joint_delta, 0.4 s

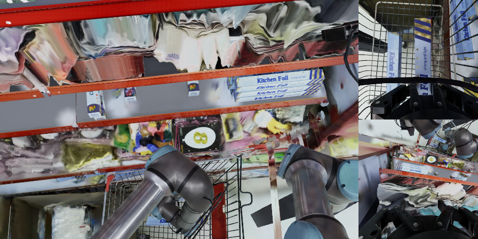R joints 42 -132 94 -76 -68 -34, 321 -391 543, 53 -2 -85, 14 99 7, 87. L joints 25 11 92 -193 -90 47, 297 62 -561, -1 0 -100, 93 -37 -1, 34. Camera 58 162 1226, 32 -16 -94, -45 -89 0

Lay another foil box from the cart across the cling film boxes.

R500500500500500500501 L508362680455501508466
